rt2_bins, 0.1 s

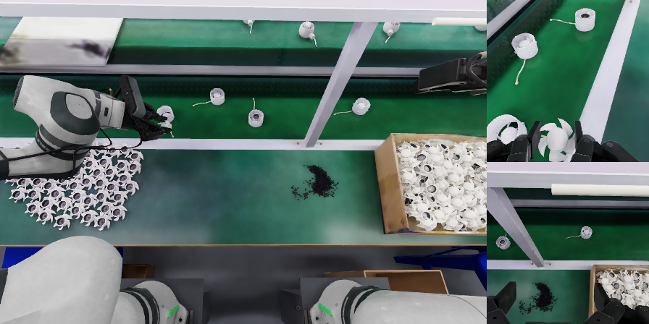R 353 -305 415, 52 -1 -86, -2 -100 -1, 89. L 514 258 62, 28 -60 -75, -92 -38 -4, 43. Camera 76 27 720, 43 -2 -90, -1 -100 2

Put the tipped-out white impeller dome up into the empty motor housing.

0 128 128 128 128 128 128 0 134 135 128 128 128 129 247
